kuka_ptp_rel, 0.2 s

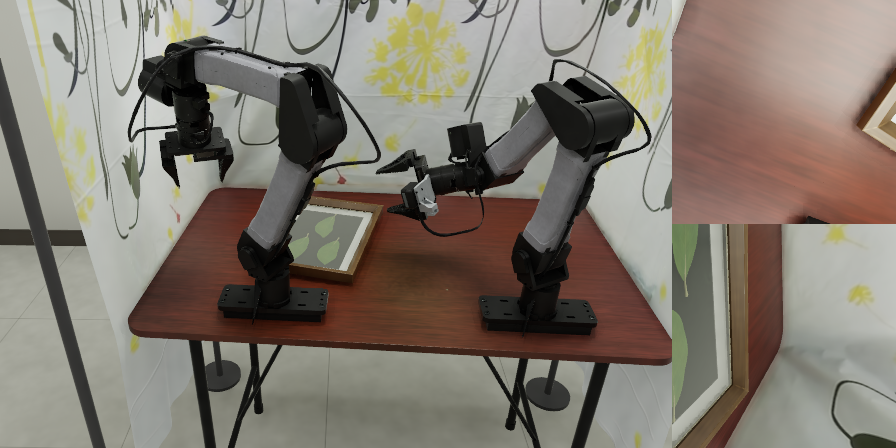R joints 30 78 26 25 -48 -109, 226 33 148, 16 94 -31, 7 31 95, 87. L joints 61 64 69 -84 10 38, 115 392 215, 24 9 -97, 36 -93 0, 79. Camera -881 63 679, 87 6 -48, 7 -100 0

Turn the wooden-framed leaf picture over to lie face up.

END
